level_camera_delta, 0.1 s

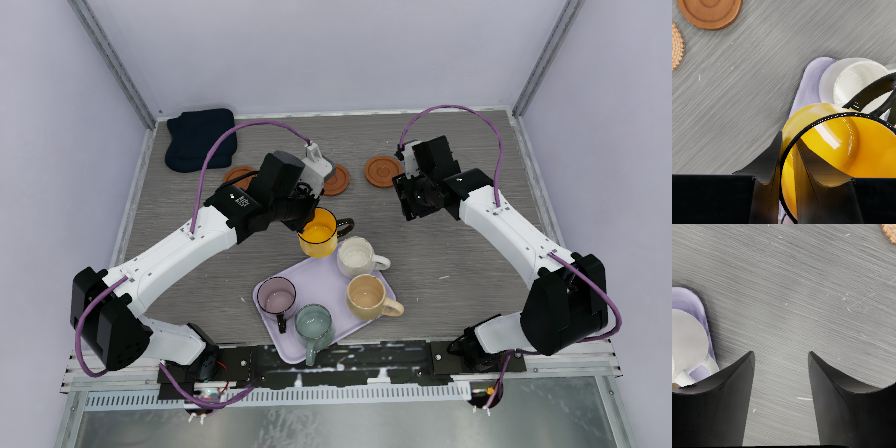R 159 798 490, -23 82 53, 92 0 40, 43. L -73 754 446, 47 72 52, 74 1 -67, 9. Camera 954, -2 87 49, 100 2 0

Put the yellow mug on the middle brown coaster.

R500500500500500500499 L503485564502496498491
